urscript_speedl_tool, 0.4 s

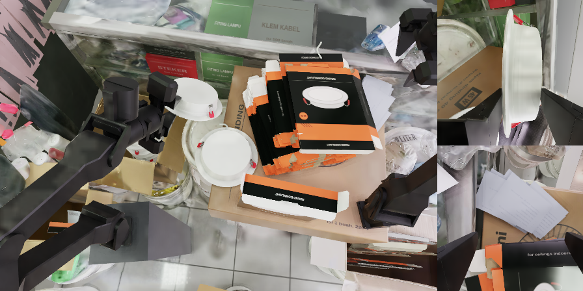R 425 530 396, 0 100 -2, -4 -2 -100, 86. L -115 567 320, 45 59 67, 31 -81 50, 32. Camera 684, -2 93 36, 100 2 0

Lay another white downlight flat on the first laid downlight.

speedl(in_tool([0.000, 0.000, 0.000, 0.00, 0.00, 0.00]), a=5) # right
rq_move(0) # right
speedl(in_tool([-0.255, -0.025, -0.123, -0.12, -0.81, 0.58]), a=5) # left
rq_move(192) # left
